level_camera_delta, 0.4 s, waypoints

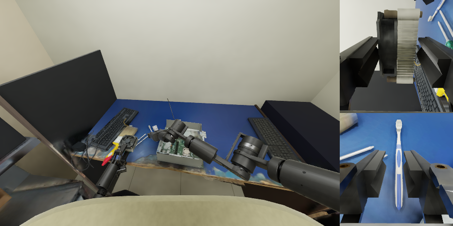R -121 637 557, -35 65 67, 89 0 46, 21. L -245 555 367, 17 1 98, 0 100 -1, 43. Base. Camera 702, 0 63 78, 100 0 0

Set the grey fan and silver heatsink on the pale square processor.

R539430413524463521502 L500500500500500500468 B500500501
